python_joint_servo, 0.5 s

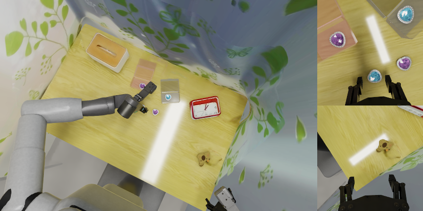R joints -76 51 70 -135 19 34 71, 207 -325 241, 22 38 -90, 86 -50 0, 72. L joints -58 36 87 -90 -123 39 58, 423 123 38, 21 -5 -98, -24 -97 0, 49. Camera 308 -30 1096, 14 7 -99, 43 -90 0
right.servo_j([-1.329, 0.899, 1.221, -2.365, 0.334, 0.601, 1.232])
right.gripper.move(0.072)
left.servo_j([-1.007, 0.628, 1.512, -1.571, -2.146, 0.677, 1.010])
left.gripper.move(0.049)

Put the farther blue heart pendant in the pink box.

left.servo_j([-0.972, 0.603, 1.534, -1.518, -2.091, 0.660, 0.956])
left.gripper.move(0.025)
